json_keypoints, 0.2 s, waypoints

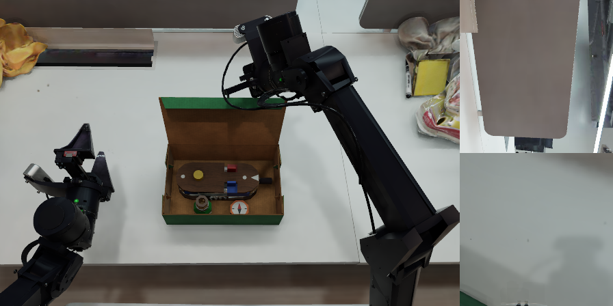R 471 -49 267, 57 30 -76, 45 -89 -2, 0. L 334 250 225, 100 3 -4, 4 0 100, 87. Camera -2 -2 848, 46 -1 -89, 1 -100 1
{"right": {"points": [402.4, -85.2, 358.6, 466.3, -40.1, 267.1, 475.3, -57.9, 266.8]}, "left": {"points": [214.1, 246.2, 230.4, 336.2, 249.4, 278.8, 331.7, 249.8, 171.9]}}

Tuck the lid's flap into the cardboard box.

{"right": {"points": [403.0, -86.8, 358.2, 468.0, -43.6, 266.5, 476.7, -61.6, 266.4]}, "left": {"points": [214.2, 249.1, 231.5, 336.7, 249.3, 279.5, 331.4, 249.8, 171.8]}}
